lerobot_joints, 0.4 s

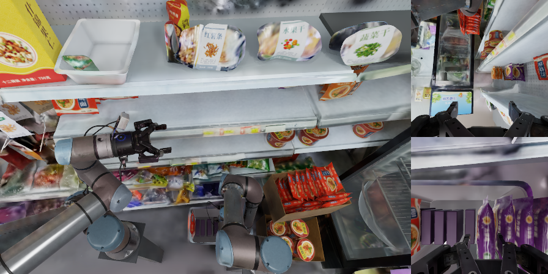R joints 89 37 79 -207 -91 172, 271 -180 257, 1 -2 -100, 12 -99 2, 50. L joints 57 -129 144 -185 -125 7, 280 101 1416, 36 -92 -14, 93 37 0, 87. Camera -89 -44 2042, 52 4 -85, 11 -99 3
{"right_j1.pos": 89.0, "right_j2.pos": 37.1, "right_j3.pos": 79.2, "right_j4.pos": -207.1, "right_j5.pos": -91.4, "right_j6.pos": 172.4, "right_grip.pos": 58, "left_j1.pos": 57.1, "left_j2.pos": -128.7, "left_j3.pos": 144.2, "left_j4.pos": -185.5, "left_j5.pos": -124.8, "left_j6.pos": 6.7, "left_grip.pos": 99}

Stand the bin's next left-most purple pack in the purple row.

{"right_j1.pos": 96.5, "right_j2.pos": 40.3, "right_j3.pos": 71.3, "right_j4.pos": -202.2, "right_j5.pos": -97.6, "right_j6.pos": 179.9, "right_grip.pos": 54, "left_j1.pos": 57.1, "left_j2.pos": -128.7, "left_j3.pos": 144.2, "left_j4.pos": -185.5, "left_j5.pos": -124.8, "left_j6.pos": 6.7, "left_grip.pos": 100}
